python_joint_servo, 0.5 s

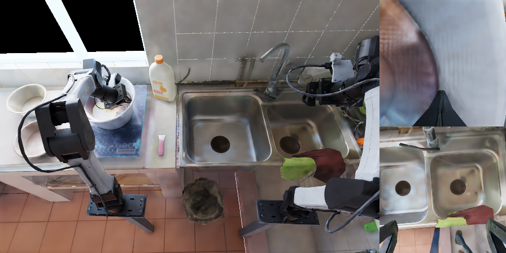R joints -13 77 98 -84 -6 -12, 276 -354 489, 48 0 -88, 1 -100 1, 98. L joints 13 101 77 -50 31 -7, 387 308 303, 34 -46 -82, 17 -83 53, 0. Camera -157 31 1011, 52 2 -85, 4 -100 -1
right.servo_j([-0.221, 1.341, 1.718, -1.461, -0.102, -0.202])
right.gripper.move(0.098)
left.servo_j([0.223, 1.766, 1.340, -0.875, 0.549, -0.127])
left.gripper.move(0.000)

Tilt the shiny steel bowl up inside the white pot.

left.servo_j([0.242, 1.843, 1.262, -0.791, 0.584, -0.097])
